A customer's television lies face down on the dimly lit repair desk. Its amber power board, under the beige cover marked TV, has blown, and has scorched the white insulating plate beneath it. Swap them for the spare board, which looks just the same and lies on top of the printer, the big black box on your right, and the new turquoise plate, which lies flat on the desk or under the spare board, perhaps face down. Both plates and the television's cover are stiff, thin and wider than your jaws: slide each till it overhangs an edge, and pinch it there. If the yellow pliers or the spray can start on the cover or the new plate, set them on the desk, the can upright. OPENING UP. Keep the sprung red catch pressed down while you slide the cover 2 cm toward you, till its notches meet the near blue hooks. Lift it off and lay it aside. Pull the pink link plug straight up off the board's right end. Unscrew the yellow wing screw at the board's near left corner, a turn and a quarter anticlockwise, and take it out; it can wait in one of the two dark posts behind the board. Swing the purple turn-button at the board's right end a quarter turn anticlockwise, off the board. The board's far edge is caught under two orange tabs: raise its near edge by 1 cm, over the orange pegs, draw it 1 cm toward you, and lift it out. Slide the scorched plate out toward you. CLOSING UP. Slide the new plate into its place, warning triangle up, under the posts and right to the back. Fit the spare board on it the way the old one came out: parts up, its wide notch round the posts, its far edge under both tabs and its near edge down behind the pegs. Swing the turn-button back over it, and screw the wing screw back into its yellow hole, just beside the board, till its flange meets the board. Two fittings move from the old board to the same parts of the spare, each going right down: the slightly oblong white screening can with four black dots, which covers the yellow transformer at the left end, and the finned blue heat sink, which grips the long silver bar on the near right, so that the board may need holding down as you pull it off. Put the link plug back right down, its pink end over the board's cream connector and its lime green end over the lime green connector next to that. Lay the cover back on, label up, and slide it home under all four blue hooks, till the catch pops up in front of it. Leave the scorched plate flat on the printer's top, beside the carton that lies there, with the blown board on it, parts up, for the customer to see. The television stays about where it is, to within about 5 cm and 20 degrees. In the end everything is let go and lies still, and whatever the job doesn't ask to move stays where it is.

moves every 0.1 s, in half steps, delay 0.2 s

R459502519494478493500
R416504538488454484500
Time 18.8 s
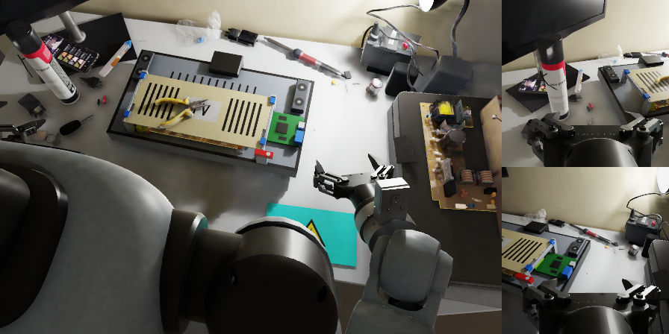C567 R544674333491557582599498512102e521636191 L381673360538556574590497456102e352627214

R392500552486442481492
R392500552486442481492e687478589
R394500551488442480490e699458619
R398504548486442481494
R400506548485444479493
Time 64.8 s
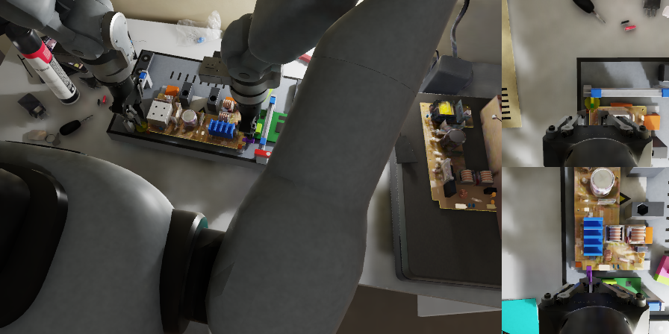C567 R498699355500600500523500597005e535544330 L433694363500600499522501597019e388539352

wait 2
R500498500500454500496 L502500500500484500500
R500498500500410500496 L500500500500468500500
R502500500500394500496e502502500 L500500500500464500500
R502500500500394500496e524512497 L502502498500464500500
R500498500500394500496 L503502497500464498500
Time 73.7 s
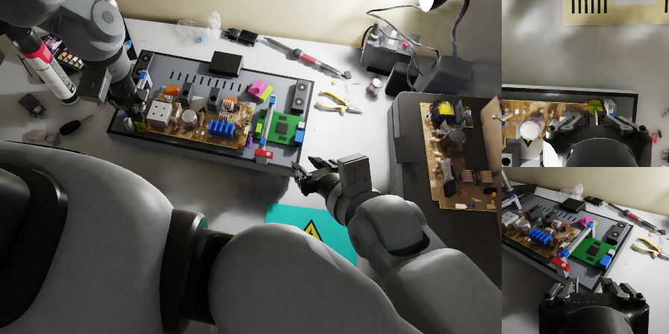C567 R527686332477571567596505528039e572591206 L435694363500600500401500517011e379546355

R536532449485524497507
R531530455485522499505
R532528456487522499508e492484490
R533528454487522497507e497480495
R531528455487520497505
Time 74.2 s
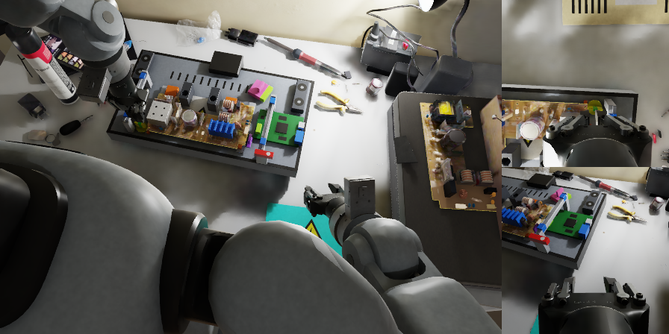C567 R537693320494579561600504506050e567589200 L435694363500600500401500517011e379546355

R517516476493512497500
R512514479494510499507
R514514479494510499507
R514514479494510499505e506488507
R512512481494510499500e510488510
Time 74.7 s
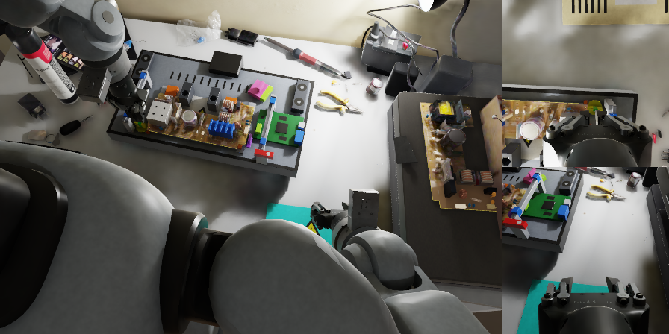C567 R542697314501583556600502495058e566587199 L435694363500600500401500517011e379546355

R509510486496506499500
R508508490498504498500
R506508491496504501500
R508508488496506501500
R510506492498506498500
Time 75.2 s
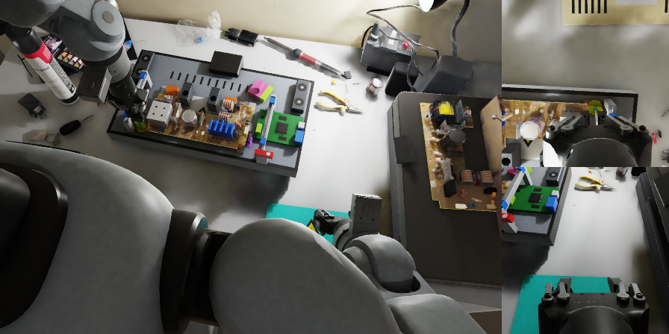C567 R544699311505585553599501489059e567585199 L435694363500600500401500517011e379546355

R508506490e508492509
R505506493498502500500e510490510
R503504495
hold
hold
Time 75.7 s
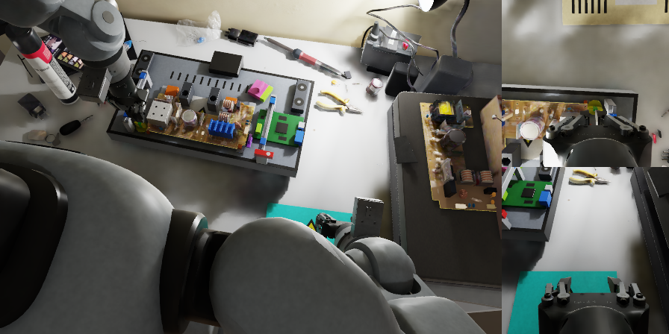C567 R546700309507586551599500486059e567584200 L435694363500600500401500517011e380546355

hold
L498500500498514502500
L498500500498530502500
L498500500500536500500
L496502499500536500500
L495502495498536500500
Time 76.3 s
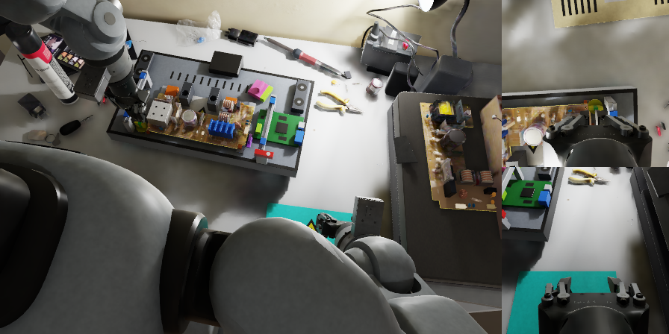C567 R546700309507586551599500486059e567584200 L435694363500600500407500537011e380546355

L497502495498536500500
L497500497500536500500
L495500497500536500500e490504500
L495502497498536500500e492504500
L497502497498536500500
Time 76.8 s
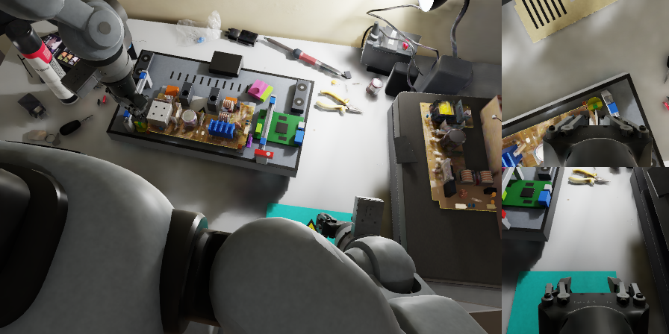C567 R546700309507586551599500486059e567584200 L434694363500600500423500564011e380545354

L495502497498536500505
L495502497498536500505
L495502497500534500500e516488497
L496502499500534500500e525480495
L496500499500536502500
